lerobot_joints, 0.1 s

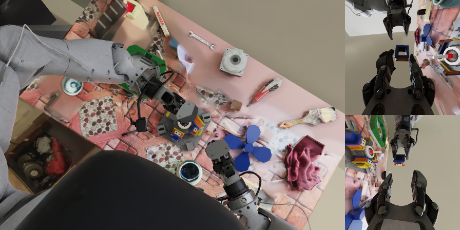R joints -20 -45 -48 -96 -142 55 31, 306 -50 169, 49 87 1, -1 0 100, 52. L joints 25 -56 24 -64 111 53 45, 340 39 161, -6 -100 -7, 7 6 -100, 36. Camera 198 8 1078, 13 8 -99, 54 -84 0
{"right_j1.pos": -20.1, "right_j2.pos": -45.5, "right_j3.pos": -47.6, "right_j4.pos": -96.1, "right_j5.pos": -141.8, "right_j6.pos": 55.4, "right_j7.pos": 31.1, "right_grip.pos": 43, "left_j1.pos": 25.4, "left_j2.pos": -56.1, "left_j3.pos": 24.1, "left_j4.pos": -63.6, "left_j5.pos": 110.9, "left_j6.pos": 52.7, "left_j7.pos": 45.0, "left_grip.pos": 30}

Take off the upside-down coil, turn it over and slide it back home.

{"right_j1.pos": -20.5, "right_j2.pos": -46.1, "right_j3.pos": -46.5, "right_j4.pos": -95.6, "right_j5.pos": -140.7, "right_j6.pos": 54.7, "right_j7.pos": 30.8, "right_grip.pos": 44, "left_j1.pos": 28.9, "left_j2.pos": -55.4, "left_j3.pos": 19.3, "left_j4.pos": -63.7, "left_j5.pos": 110.8, "left_j6.pos": 51.8, "left_j7.pos": 46.1, "left_grip.pos": 0}
